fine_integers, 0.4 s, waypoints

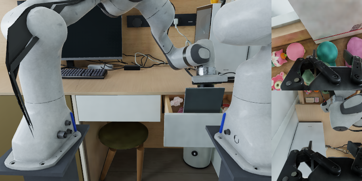R 347 -353 381, 48 1 -88, 0 100 1, 88. L 289 -273 -71, -39 0 -92, 24 97 -11, 73. Camera -525 -8 348, 94 7 -34, 6 -100 -3
34722,-35267,38114,-11,26417,169,8760,28867,-27336,-7136,-3564,-27172,790,7261

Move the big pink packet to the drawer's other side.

34723,-35268,38118,-12,26416,168,8760,27558,-28145,-9431,-3442,-27005,1147,7304
